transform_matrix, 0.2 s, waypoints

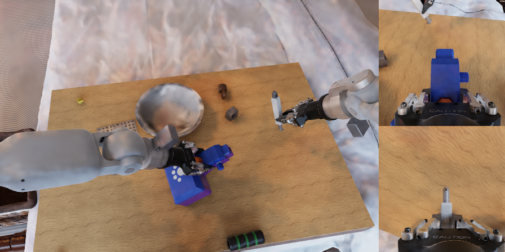R 599 -284 204, 37 42 -83, -74 67 0, 19. L 463 -66 184, 23 -70 -68, -95 -32 0, 42. Camera 86 -6 977, 53 0 -85, 0 -100 0
right matrix: -0.554 -0.745 0.373 0.599 -0.617 0.668 0.416 -0.284 -0.559 0.000 -0.829 0.204; gripper: 0.019
left matrix: 0.218 -0.948 0.234 0.463 -0.644 -0.319 -0.695 -0.066 0.733 0.001 -0.680 0.184; gripper: 0.042

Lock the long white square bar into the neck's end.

right matrix: -0.625 -0.670 0.400 0.584 -0.484 0.735 0.475 -0.272 -0.612 0.103 -0.784 0.210; gripper: 0.004
left matrix: 0.217 -0.948 0.233 0.463 -0.645 -0.318 -0.695 -0.066 0.733 0.001 -0.680 0.184; gripper: 0.028
